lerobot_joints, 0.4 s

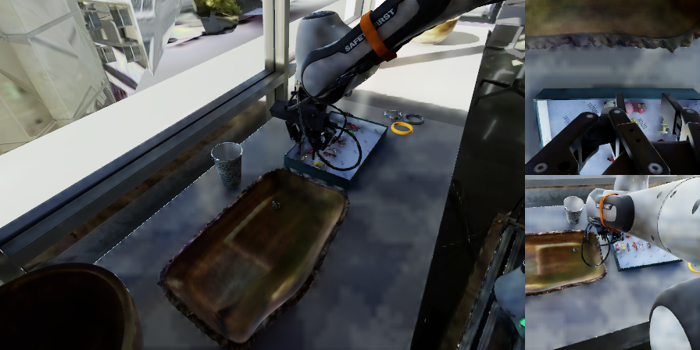R joints 21 13 -18 -123 4 136 82, 565 33 98, 0 -1 -100, 99 14 0, 39. Camera 203 568 574, 54 -53 -66, -72 -69 -4
{"j1.pos": 20.9, "j2.pos": 12.7, "j3.pos": -17.7, "j4.pos": -122.8, "j5.pos": 4.1, "j6.pos": 135.7, "j7.pos": 82.2, "grip.pos": 44}

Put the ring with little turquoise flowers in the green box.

{"j1.pos": 27.1, "j2.pos": 11.2, "j3.pos": -17.1, "j4.pos": -122.8, "j5.pos": 3.2, "j6.pos": 134.6, "j7.pos": 101.1, "grip.pos": 44}
